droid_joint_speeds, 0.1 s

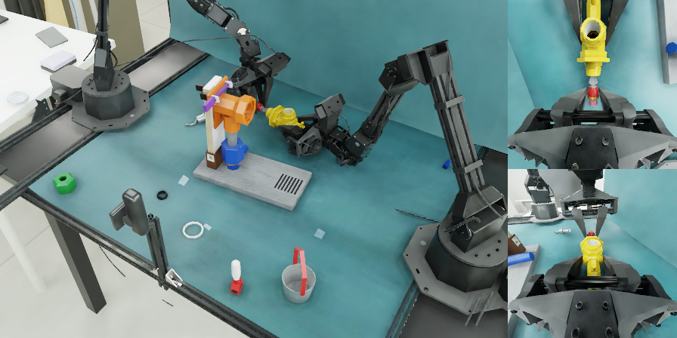R joints -26 40 33 -16 -69 7, 190 24 31, 21 97 -11, 98 -21 -1, 40. L joints 38 13 27 -18 39 61, 210 132 31, -3 -29 -96, -98 18 -2, 24. Camera -682 -439 796, 61 40 -69, 55 -84 0

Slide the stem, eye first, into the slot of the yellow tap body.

[0.00, 0.00, 0.00, 0.00, 0.00, 0.00, 1.00, -0.07, 0.05, -0.06, 0.02, -0.01, -0.09, 1.00]
